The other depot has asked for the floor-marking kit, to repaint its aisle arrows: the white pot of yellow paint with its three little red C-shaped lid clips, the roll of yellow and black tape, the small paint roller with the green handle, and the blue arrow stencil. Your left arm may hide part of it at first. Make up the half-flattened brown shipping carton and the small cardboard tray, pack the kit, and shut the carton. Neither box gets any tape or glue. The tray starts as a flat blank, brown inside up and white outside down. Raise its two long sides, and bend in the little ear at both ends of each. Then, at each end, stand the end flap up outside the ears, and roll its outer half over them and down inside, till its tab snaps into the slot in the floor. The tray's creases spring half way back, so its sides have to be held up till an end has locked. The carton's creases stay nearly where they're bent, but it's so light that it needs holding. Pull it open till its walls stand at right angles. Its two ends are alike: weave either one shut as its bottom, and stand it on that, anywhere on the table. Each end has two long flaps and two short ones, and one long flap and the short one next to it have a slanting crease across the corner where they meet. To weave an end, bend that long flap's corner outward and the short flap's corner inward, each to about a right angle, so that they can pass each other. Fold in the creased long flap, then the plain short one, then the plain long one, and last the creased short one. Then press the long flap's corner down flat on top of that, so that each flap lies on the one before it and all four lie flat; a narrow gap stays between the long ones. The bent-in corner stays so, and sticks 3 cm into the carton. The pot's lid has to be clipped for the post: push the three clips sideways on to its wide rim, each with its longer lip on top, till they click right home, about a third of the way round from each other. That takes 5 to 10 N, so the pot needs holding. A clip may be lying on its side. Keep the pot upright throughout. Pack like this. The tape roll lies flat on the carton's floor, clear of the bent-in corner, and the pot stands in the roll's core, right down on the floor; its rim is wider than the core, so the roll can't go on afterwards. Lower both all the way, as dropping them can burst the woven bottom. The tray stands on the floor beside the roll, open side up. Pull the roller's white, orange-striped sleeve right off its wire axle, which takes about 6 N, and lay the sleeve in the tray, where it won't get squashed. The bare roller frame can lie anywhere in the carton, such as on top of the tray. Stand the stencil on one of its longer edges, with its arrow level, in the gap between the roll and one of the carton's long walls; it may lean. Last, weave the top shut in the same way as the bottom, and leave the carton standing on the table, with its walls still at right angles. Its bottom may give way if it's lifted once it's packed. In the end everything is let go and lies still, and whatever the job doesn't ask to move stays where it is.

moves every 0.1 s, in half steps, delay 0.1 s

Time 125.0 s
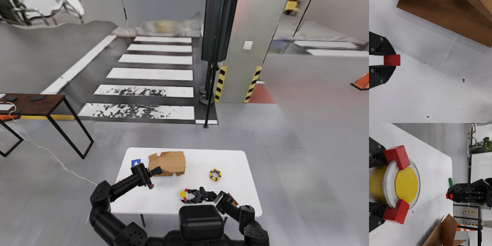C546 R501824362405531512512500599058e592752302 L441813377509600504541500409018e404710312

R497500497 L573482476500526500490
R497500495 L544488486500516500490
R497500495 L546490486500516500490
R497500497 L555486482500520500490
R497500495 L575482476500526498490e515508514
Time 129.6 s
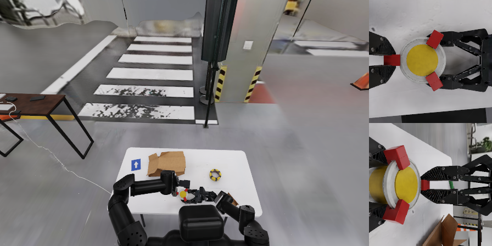C546 R501824362406531512512500599058e592751302 L490813364510599499489500401018e423716326

R495500495 L515502497
R495500495 L519502496
R493500494 L522502495
R494500492 L520504492
R492500492 L510504490
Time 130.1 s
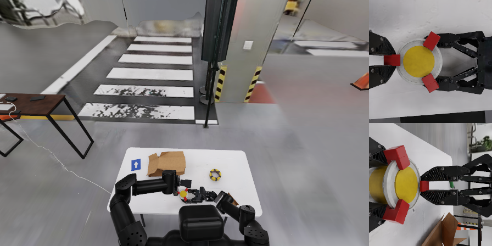C546 R502824362406531512513500599058e592751302 L493813365510599500489501401018e424716327

R492500492 L504502493
R492500492 L504504493
R492500492 L504504493
R492500492 L504502493
R492500492 L504502493
R492500492 L504504493
R492500492 L504504493
R492500492 L504502493
R492500492 L504502493
R492500492 L504504493
R492500492 L504504493
R492500492 L501502494498500500514
R492500492 L499502494
R492500492 L497502495498500500513
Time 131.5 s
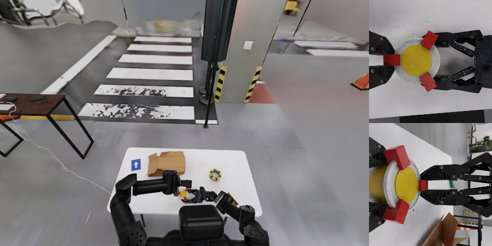C546 R502824362406531512513500599058e592751302 L493813364510599499489500401026e424716327

R492500492 L492502498500500500506
R492500492 L490472500
R492500492 L490442500
R492500492 L492436506
R492500492 L496434509501500496500
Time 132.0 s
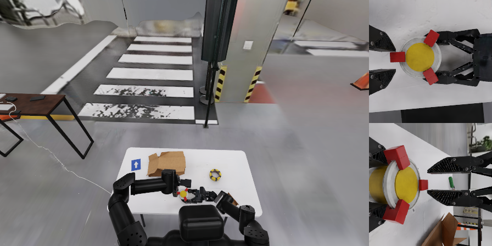C546 R501824362406531512513500599058e593751302 L491805364510599499488500401031e421713327

R492500492 L498430508498500491500
R492500490 L501424513500502490500
R481490492 L505426513501502488494
R471482491 L508424512499502485494
R461474489 L505422515497502485495
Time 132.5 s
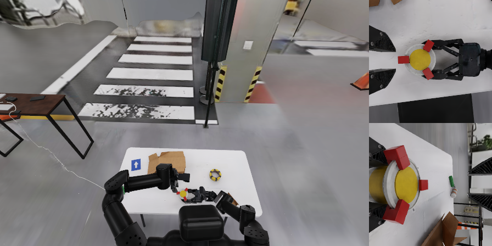C546 R501824363406532513514500599058e594751302 L492788365520598496487499401028e416705325

R466474488 L503448513500502492500
R449474488503504505490 L503448513500500492500
R434478491503514505490 L506438508497502487500e482492488
R417474479503514507490 L507422516499502485500e481488485
R437476479501506506490 L504450511500500490500
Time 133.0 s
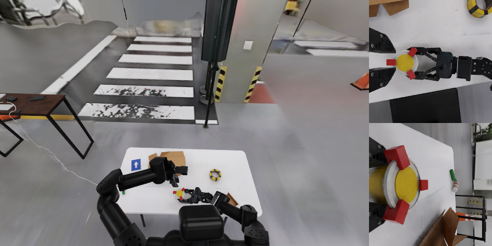C546 R492824363409534523524499597058e595751301 L494773367529595493484498401026e412700323

R435474481502506509490 L504448511500500490492
R427478487503514507490 L504436511499502487492
R410476479501516506490 L505422515499502485494
R433474480501508506490 L502448511500500492500
R437476481502508509490e471518483 L504448511500500492495
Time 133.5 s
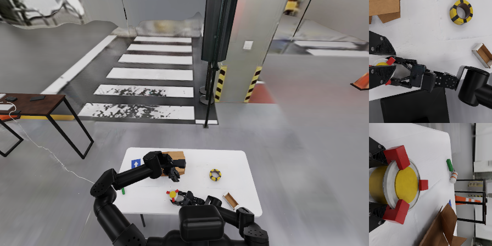C546 R479823361412534534536500593058e590754298 L495759370538592492482499402019e409697321

R429478488503514507490e462520479 L506436510497502487500
R412476482500516508490 L504422517499502485500
R438476486503510507490 L501448513500500490500
R457482490503504507490 L504448511500502490500
R466492496501504504490 L504436509497502487500
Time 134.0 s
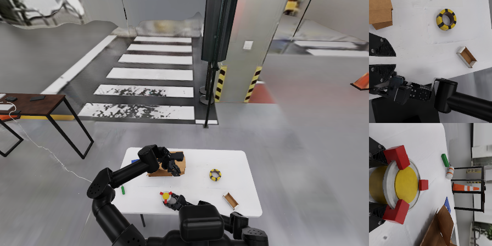C546 R469824360417533545547499588058e583758294 L497745371546588488479498402015e409694321

R461496493501504506490 L505422515499502485500
R469496491 L502448511500500492500e503502503
R483496492 L504448511498500491494e505502505
R490496491 L508438508497502487494
R490498491 L507424514499502485495
